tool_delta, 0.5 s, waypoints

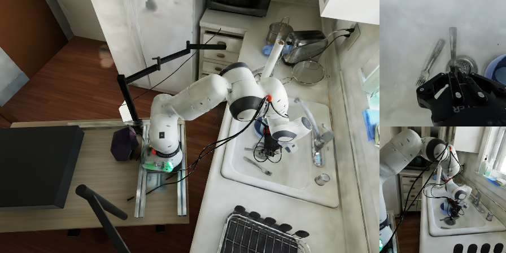R 441 1095 535, -28 96 5, 18 0 98, 9. Camera 981, 0 84 54, 100 0 0

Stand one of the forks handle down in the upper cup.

R519539421484469454491
